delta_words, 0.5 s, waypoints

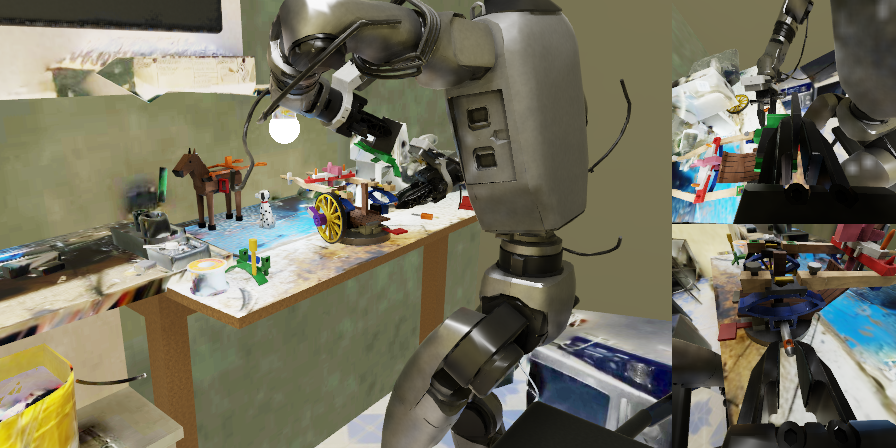R 114 255 973, -83 37 -41, -44 0 90, 13. L 75 107 857, 78 40 49, 46 17 -87, 6. Camera 302, 0 29 96, 100 0 0

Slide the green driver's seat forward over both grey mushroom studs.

R right 0 tipaway 0 open 1 L right 22 down 7 away 6 tipaway 1 ccw 3 tipright 12 close 6
